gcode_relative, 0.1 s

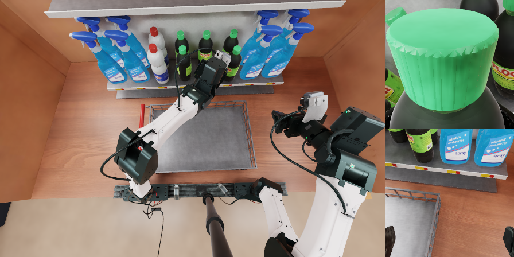R 269 -291 313, 81 12 -58, 15 -99 0, 93. L 499 -52 264, 89 -18 -41, -34 -87 -36, 65. Camera 64 27 792, 30 1 -95, -2 -100 -1

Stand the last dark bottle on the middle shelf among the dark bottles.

T1 G91 G1 X0.0 Y0.0 Z0.0 A0.0 B0.0 C0.0 S93.2
T2 G91 G1 X6.8 Y2.2 Z0.5 A-3.0 B-0.6 C2.9 S23.8
